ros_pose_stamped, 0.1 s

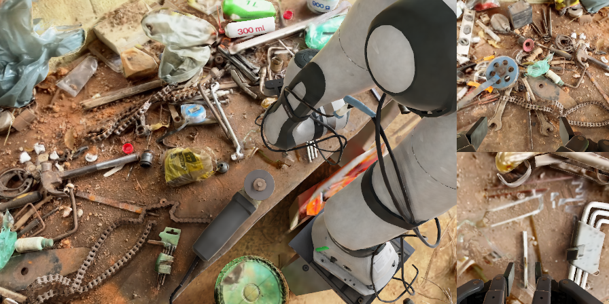R 292 -428 40, 0 0 -100, -53 -85 0, 30. L 345 384 396, 46 0 -89, 4 -100 2, 89. Camera 69 9 970, 30 -28 -91, -68 -73 0
right_pose: {position: {x: 0.2923, y: -0.4278, z: 0.0404}, orientation: {x: -0.961, y: 0.277, z: 0.002, w: 0.002}}
right_gripper: {position: 0.0300}
left_pose: {position: {x: 0.3450, y: 0.3837, z: 0.3965}, orientation: {x: 0.971, y: 0.023, z: 0.239, w: 0.007}}
left_gripper: {position: 0.0888}

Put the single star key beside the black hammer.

right_pose: {position: {x: 0.2941, y: -0.4289, z: 0.0266}, orientation: {x: -0.963, y: 0.270, z: -0.001, w: 0.002}}
right_gripper: {position: 0.0294}
left_gripper: {position: 0.0889}
